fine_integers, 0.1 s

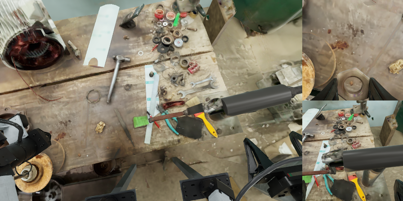R 189 -246 416, 83 0 -55, -2 -100 -3, 98. L 294 362 182, 30 9 -95, 42 -91 4, 36. Camera 235 -4 757, 22 -4 -97, -16 -99 0
18871,-24582,41599,-27504,565,-14779,9805,29351,36196,18243,-30018,-6682,-4890,3613

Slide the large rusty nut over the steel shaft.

18875,-24574,41600,-27500,556,-14780,9820,24574,42768,20967,-28331,-9013,-5841,0
